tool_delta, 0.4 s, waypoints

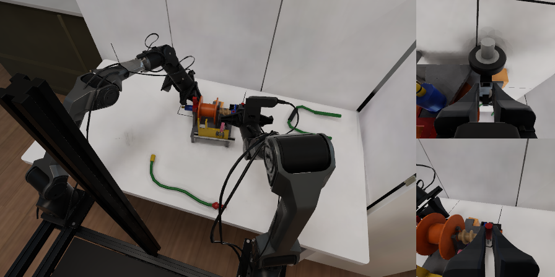R 115 627 565, -5 32 94, 100 9 2, 10. L -40 713 683, 50 86 -7, 16 -1 99, 18. Camera 799, 0 82 57, 100 0 0

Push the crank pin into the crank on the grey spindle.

R501485516504510490490 L502500505500501500482
